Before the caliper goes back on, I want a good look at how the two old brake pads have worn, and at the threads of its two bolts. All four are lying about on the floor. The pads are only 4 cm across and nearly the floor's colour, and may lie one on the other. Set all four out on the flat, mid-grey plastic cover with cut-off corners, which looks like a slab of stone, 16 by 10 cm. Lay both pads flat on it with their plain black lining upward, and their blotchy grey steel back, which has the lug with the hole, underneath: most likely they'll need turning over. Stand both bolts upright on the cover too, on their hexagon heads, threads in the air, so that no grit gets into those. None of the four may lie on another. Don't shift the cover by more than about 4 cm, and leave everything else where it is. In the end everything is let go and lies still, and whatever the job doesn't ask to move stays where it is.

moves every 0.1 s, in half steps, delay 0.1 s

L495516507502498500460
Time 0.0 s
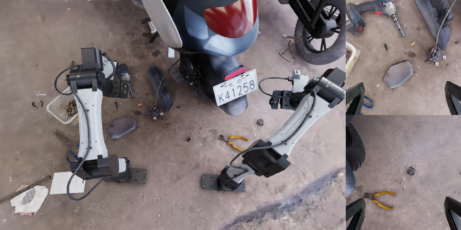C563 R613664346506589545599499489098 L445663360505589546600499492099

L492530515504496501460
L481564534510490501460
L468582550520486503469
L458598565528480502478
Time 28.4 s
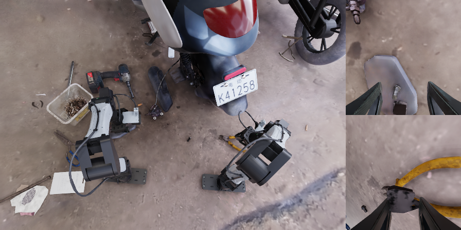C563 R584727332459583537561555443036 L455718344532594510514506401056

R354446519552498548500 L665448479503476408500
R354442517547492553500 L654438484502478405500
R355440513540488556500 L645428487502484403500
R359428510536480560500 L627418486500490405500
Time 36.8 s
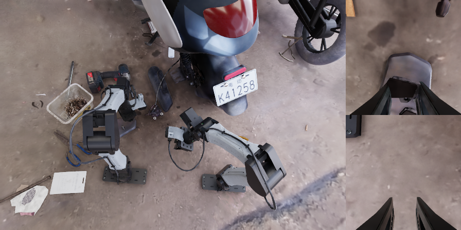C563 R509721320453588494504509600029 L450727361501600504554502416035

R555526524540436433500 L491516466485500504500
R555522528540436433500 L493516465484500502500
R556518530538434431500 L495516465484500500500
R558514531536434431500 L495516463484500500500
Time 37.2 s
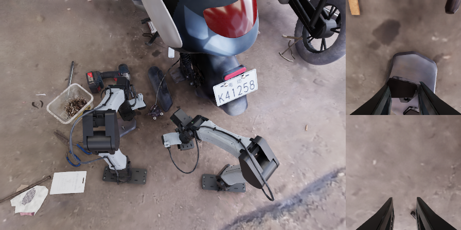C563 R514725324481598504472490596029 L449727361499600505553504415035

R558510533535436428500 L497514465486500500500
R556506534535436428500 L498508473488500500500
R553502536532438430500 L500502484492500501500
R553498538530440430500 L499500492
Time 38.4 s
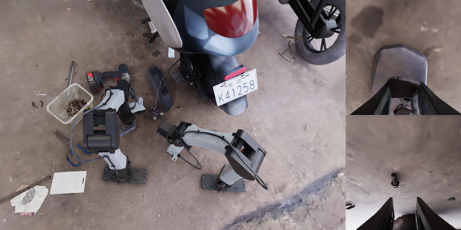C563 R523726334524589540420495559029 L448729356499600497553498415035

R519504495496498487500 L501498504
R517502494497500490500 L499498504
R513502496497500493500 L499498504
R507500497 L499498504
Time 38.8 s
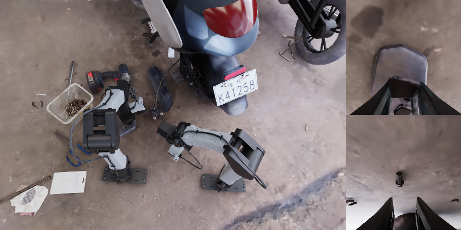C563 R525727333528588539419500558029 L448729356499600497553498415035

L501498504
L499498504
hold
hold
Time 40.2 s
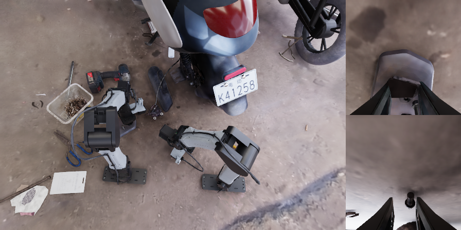C563 R528736332531588537419503559029 L448732358499600498553499415035

R493506505 L502512488
R495506505501502504495 L502512488498500500516
R495504505501502504495 L502512486496500499516
R495504503502502502490 L501510490498500500511
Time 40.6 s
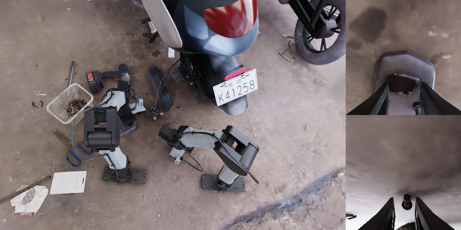C563 R527736333530588538419502559026 L448733357499600498553499415044

R498504502500502502490 L503504494
R500502500500502500490 L502502498
R500500500500502500492
R500500500500500500494
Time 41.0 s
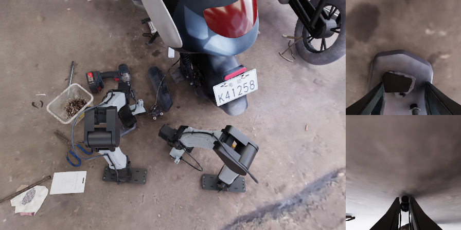C563 R527737333530588538419502559011 L448734356499600498553498415050

R500500500500500500495
R500500500500500500495
R500500500500500500495
R500500500500500500495
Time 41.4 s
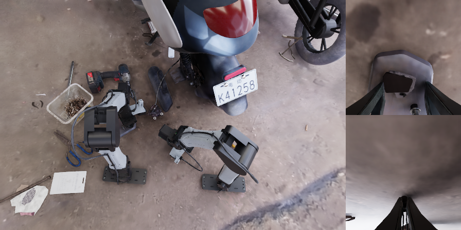C563 R527737333530588538419501559008 L448734356499600498553499415050

R500500500500500500505
R500488500 L500488500
R500478500 L500478500
R482456501497504510500 L496450497500498498500
R463434507493506519500 L494422497503498496500
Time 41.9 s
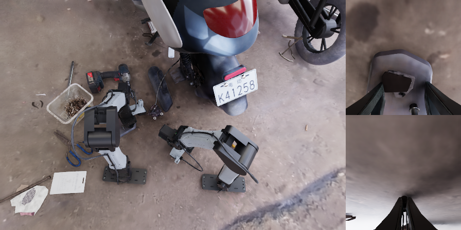C563 R527736333530588537419503559008 L448734356499600497553498415050

R419422515484514540500 L483388489514490486540
R391422516476518555500 L471372476520482477540
R369434511466522566500 L459364452527474466530
R358450506458522569500 L460360444530472458510
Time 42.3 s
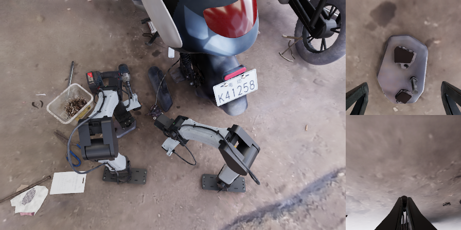C563 R515726338515594532425490565008 L444719355504600506561502421091

R350466502451522570500 L470372441532476458505
R342470503449522573500 L481382447534480460500
R335468508446522577500 L501418464525492467500
R328464513446520581500 L511442477518500474500
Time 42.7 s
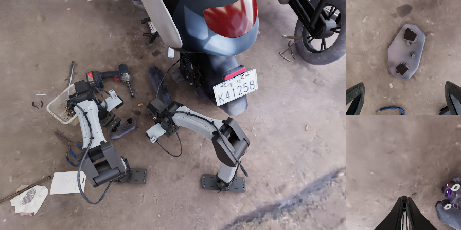C563 R494721341486598512438482577008 L434700346517595525577504436098

R323462523446520583500 L519466493512506484500
R320458526445518585500 L518476501510508489500
R319460532443516585500 L512480504509506493500
R319458538441514584500 L507480505508506497500
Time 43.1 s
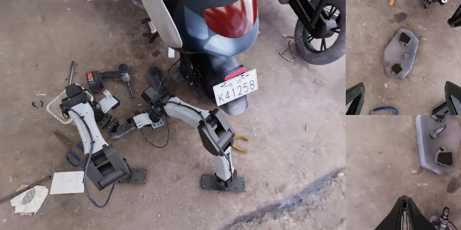C563 R471722346454588492455485588008 L435697344524593528577499437098

R324466541444510581500 L505480505508504497500
R330470542446506579500 L505480505508504497500
R360482532456502566500 L503482505508504499500
R387488524465498558500 L504488503506502499500
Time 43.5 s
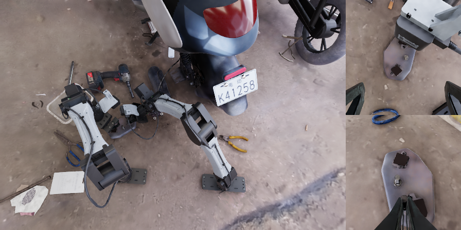C563 R447726354427565477468497595008 L436696344525592529577500436098

R428484512480496542500 L502494500
R451476505491494533500
R467470501499494524500
R476470499501494518500
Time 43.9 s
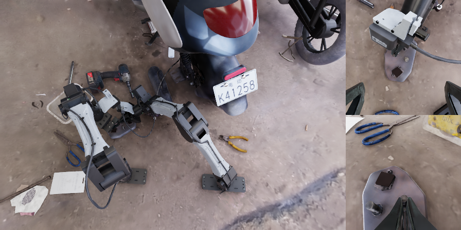C563 R438729356418551472470504595008 L436694345526591531576501435098

R480474497502494514500
R482476495500494512500
R484478496500492512500
R484478496502492512500
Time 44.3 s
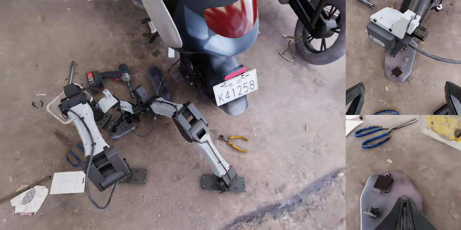C563 R437729356417549472470504595008 L436694345526591531576501435098

R486480498503494510500
R490486499503496508500
R494492499
R498496500
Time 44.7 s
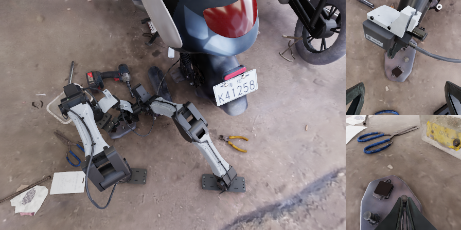C563 R436726357416545471468502595008 L436694345526591531576501435098

hold
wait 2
R500508498
R501514496
R501522492
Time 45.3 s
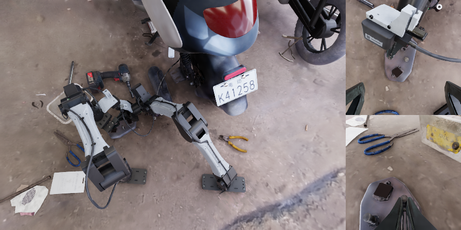C563 R435725357415544470468501595008 L436694345526591531576501435098

R502532488
R504536486
R502538486
R502530488
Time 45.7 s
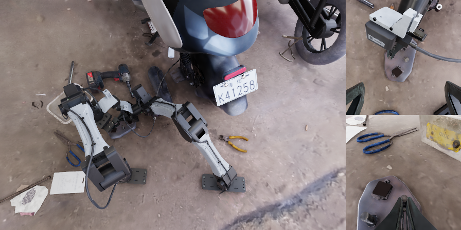C563 R435728356415543471468500595008 L436694345526591531576501435098

R501522490
R501518490
R501516490
R503518490497500495521
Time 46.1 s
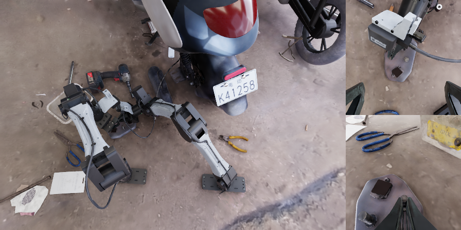C563 R435729356415543471468500595008 L436694345526591531576501435098

R503518490497500495521
R503516490497500495514
R503512494
R502508498
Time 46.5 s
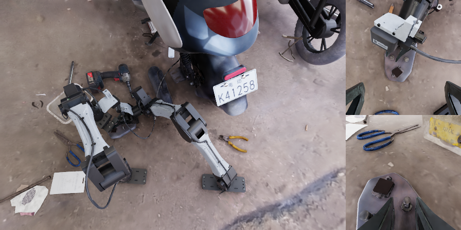C563 R435730355415544470467501595028 L436694345526591531576501435098

hold
R504492503
R504482503
R511458506500502498500
R515430508500504498500
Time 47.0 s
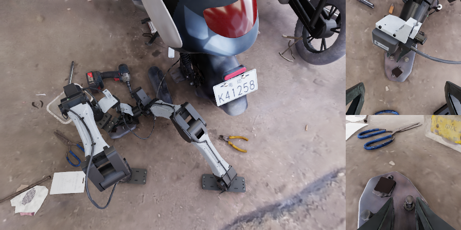C563 R436731355416544469467503594028 L436694345526591531576501435098

R532396519499514494500
R544358529499522492500
R563336537500532488540
R578336548496540485540
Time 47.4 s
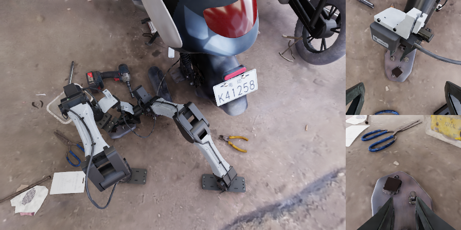C563 R439724354417548471472509596038 L436694345526591531576501435098

R575378539494538483540
R562418529492532485531
R540458514494520487521
R525476506495512491506
